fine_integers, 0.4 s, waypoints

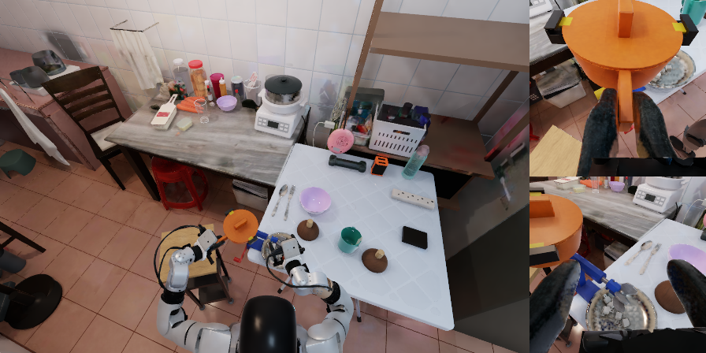R 313 -36 244, 91 34 -24, 36 -93 2, 71. L 320 179 215, 63 -62 -47, -75 -64 -16, 10. Camera -66 -7 1034, 65 4 -76, 4 -100 -2
31250,-3566,24355,-22835,-4439,-17928,7127,31971,17922,21484,21835,-11348,14189,998

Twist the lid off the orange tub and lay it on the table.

30273,907,25405,-21477,-5218,-17687,7176,32846,10983,22045,19752,-13766,13390,0
